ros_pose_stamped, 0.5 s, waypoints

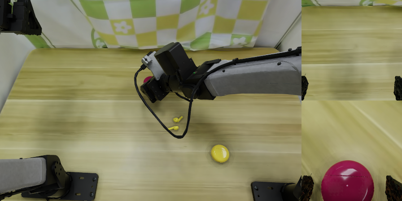R 326 74 37, 45 52 -72, 76 -65 0, 79. L 278 355 297, 46 0 -89, -1 -100 0, 94. Camera -32 43 560, 49 5 -87, 5 -100 -3
right_pose: {position: {x: 0.3256, y: 0.0742, z: 0.0375}, orientation: {x: -0.843, y: -0.390, z: -0.337, w: 0.155}}
right_gripper: {position: 0.0790}
left_pose: {position: {x: 0.2782, y: 0.3550, z: 0.2975}, orientation: {x: 0.971, y: -0.003, z: 0.237, w: 0.001}}
left_gripper: {position: 0.0940}

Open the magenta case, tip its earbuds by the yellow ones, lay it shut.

right_pose: {position: {x: 0.3268, y: 0.0760, z: 0.0395}, orientation: {x: -0.840, y: -0.389, z: -0.342, w: 0.158}}
right_gripper: {position: 0.0756}
left_pose: {position: {x: 0.2776, y: 0.3526, z: 0.2972}, orientation: {x: 0.971, y: -0.002, z: 0.238, w: 0.005}}
